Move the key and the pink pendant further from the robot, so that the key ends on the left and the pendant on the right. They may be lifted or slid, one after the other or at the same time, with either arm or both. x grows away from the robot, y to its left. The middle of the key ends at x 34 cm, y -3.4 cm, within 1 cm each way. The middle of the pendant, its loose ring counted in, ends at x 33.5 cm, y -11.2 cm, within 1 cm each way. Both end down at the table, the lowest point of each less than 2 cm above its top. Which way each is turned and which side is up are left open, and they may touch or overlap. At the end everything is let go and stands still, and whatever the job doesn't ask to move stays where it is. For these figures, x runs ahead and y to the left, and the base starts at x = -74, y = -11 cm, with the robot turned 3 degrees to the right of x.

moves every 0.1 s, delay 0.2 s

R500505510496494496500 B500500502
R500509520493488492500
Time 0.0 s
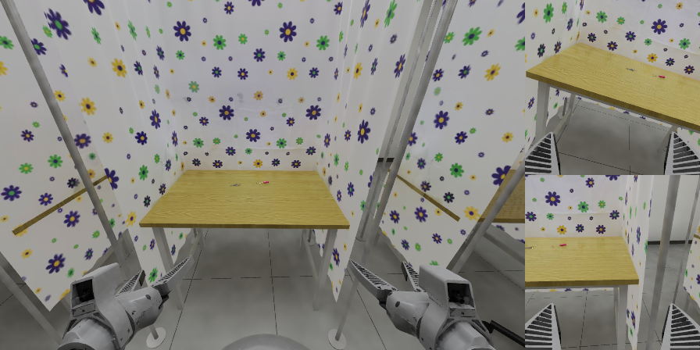C526 R569604335504534594600500495119e543566173 L435607334500538592595472512119e450563171 E500527

R495506526493485490490
R491505527493484490490
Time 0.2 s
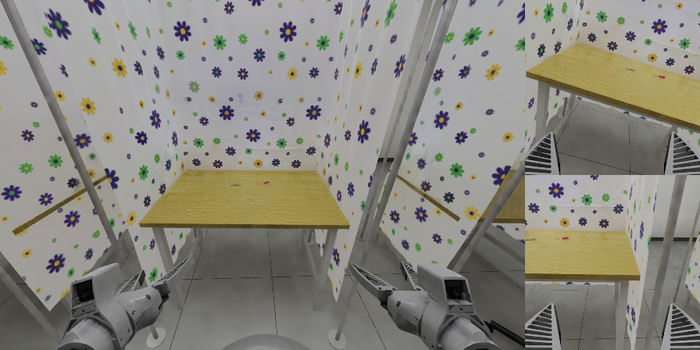C526 R569608338498542591599492506116e551576179 L435607334500538592595472512119e450563171 E500527

R488506525492484490491
R486506524492485490495
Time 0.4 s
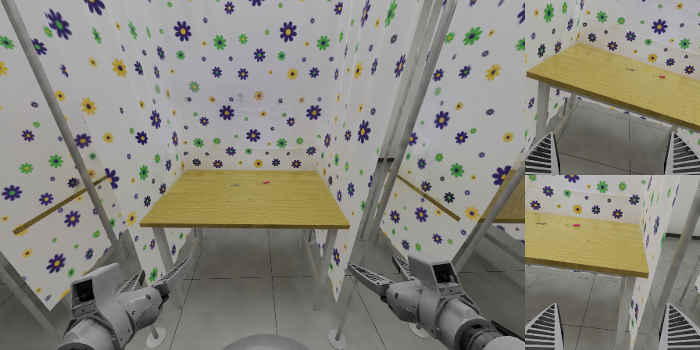C526 R567610343490548587597486518107e562587190 L435607334500538592595472512119e450563171 E500527

R484507523493485490492
R484507522493484489495
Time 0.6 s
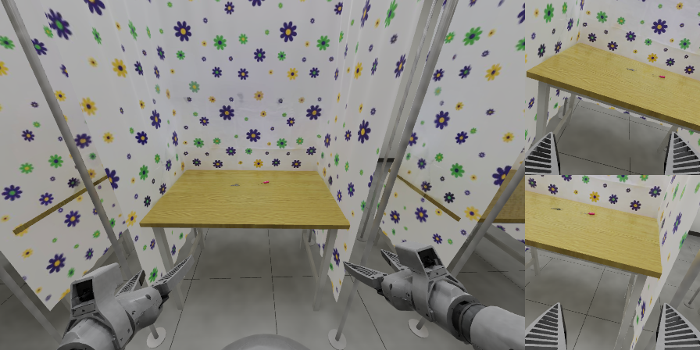C526 R565612346486553584595483527103e571592198 L435607334500538592595472512119e450563171 E500527

R481508519492484489492e558503570
R480508519492485489494
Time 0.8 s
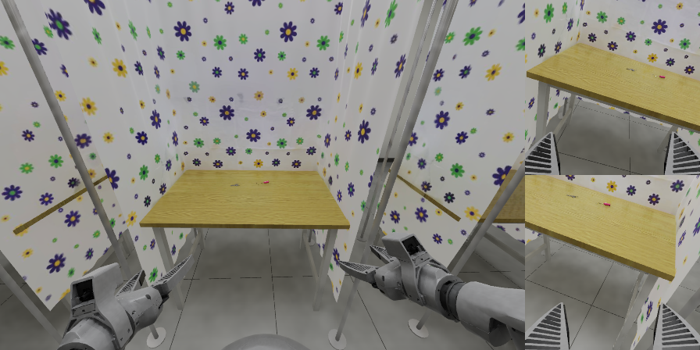C526 R562615350481559579590478538098e582595211 L435607334500538592595472512119e450563171 E500527

R480508519492485488492
R479507518492485489495
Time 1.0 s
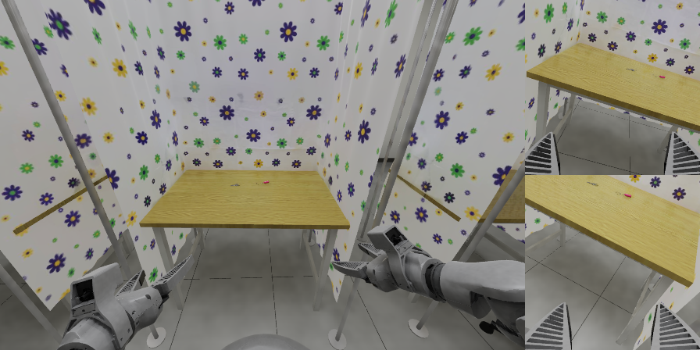C526 R557617353477565572583475550091e593594225 L435607334500538592595472512119e450563171 E500527

R483507519493487487493
R481509519491485486495e546440588
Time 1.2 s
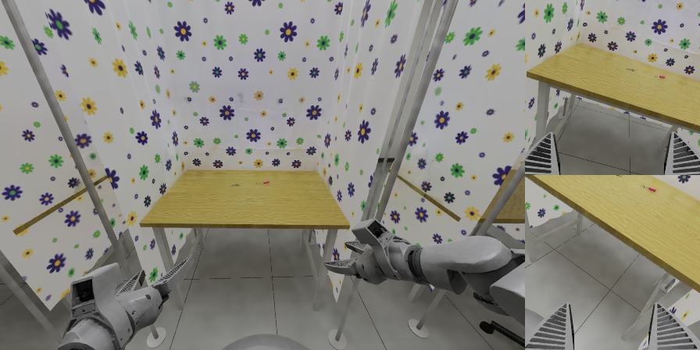C526 R550620355472570566576475560086e603589237 L435607334500538592595472512119e450563171 E500527

R484506523492484484492e531439591
R489497531495486485494e514444587
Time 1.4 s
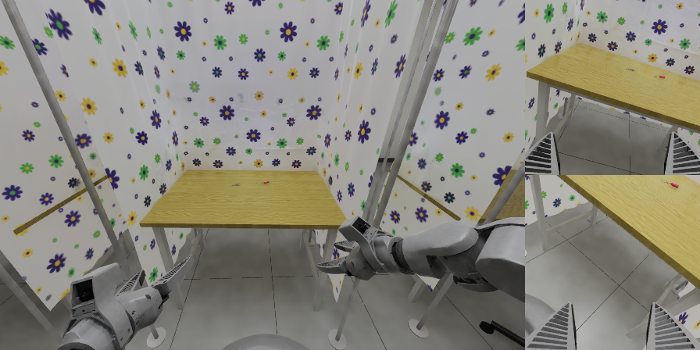C526 R542625354469578555567476570081e611581251 L435607334500538592595472512119e450563171 E500527

R483494532495485486492e500448584
R478493533495484487495e490447583
